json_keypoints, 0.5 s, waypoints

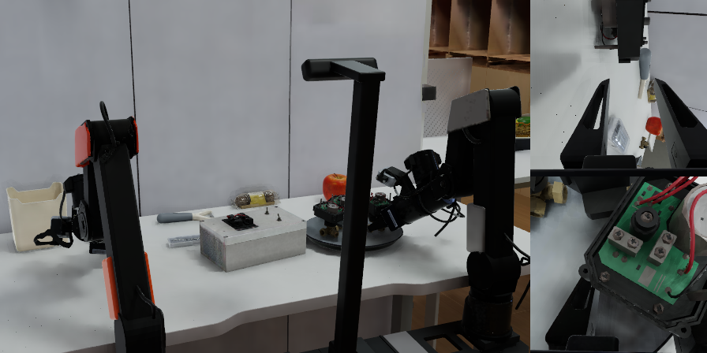R 315 -272 28, 76 33 -56, 45 -89 8, 47. L 443 295 49, 85 -37 -38, 33 -18 93, 36. Camera -902 494 528, 89 -36 -26, -38 -93 0
{"right": {"points": [224.5, -312.2, 95.6, 300.4, -242.4, 25.7, 330.4, -301.8, 30.8]}, "left": {"points": [341.3, 339.8, 94.1, 452.5, 289.9, 75.2, 433.7, 299.8, 22.9]}}

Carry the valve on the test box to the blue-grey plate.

{"right": {"points": [223.7, -312.3, 89.5, 296.2, -237.0, 18.3, 332.0, -308.1, 24.3]}, "left": {"points": [341.8, 340.0, 93.9, 453.0, 290.0, 75.2, 434.0, 300.0, 22.3]}}
